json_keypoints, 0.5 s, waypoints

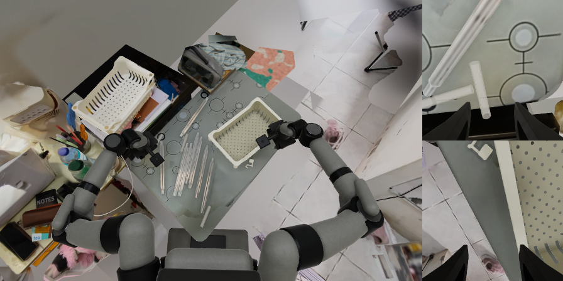R 474 -253 132, 1 13 -99, 88 46 7, 43. L 435 264 79, -1 1 -100, -70 72 1, 38. Camera 47 6 1154, 39 -1 -92, 2 -100 2
{"right": {"points": [473.6, -269.3, 251.0, 446.5, -268.0, 129.9, 502.2, -238.6, 134.2]}, "left": {"points": [436.2, 263.0, 199.4, 414.7, 284.5, 79.8, 454.9, 243.3, 79.1]}}

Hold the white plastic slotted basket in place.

{"right": {"points": [546.5, -294.8, 230.7, 515.0, -293.7, 110.7, 562.8, -252.5, 115.2]}, "left": {"points": [468.2, 275.5, 191.0, 448.4, 291.0, 70.9, 489.4, 259.5, 71.2]}}
